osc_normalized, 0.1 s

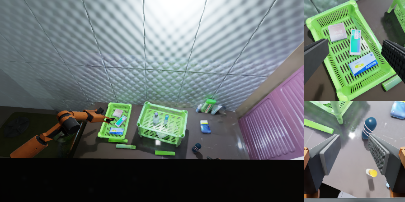R 214 -288 201, 55 18 -82, 30 -95 -1, 41. L 489 286 188, 46 -31 -83, -56 -83 0, 72. Base. Camera 57 0 965, 59 0 -81, 1 -100 0

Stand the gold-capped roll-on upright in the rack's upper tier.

[-0.057, -0.050, -0.041, 0.000, -0.007, -0.017, -0.17, 0.000, 0.000, 0.000, 0.000, 0.000, 0.000, -1.00, 0.000, 0.000, 0.000]
